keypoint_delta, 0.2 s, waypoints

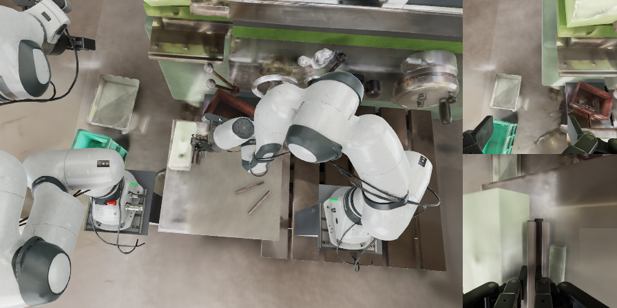R -119 1205 342, -48 88 7, 87 48 -11, 14. L -434 779 528, 4 88 48, 100 0 -8, 89. Camera 1242, 1 97 26, 100 -1 0

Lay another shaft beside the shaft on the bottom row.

R534463493508504499500499499 L500500500505500500496500500
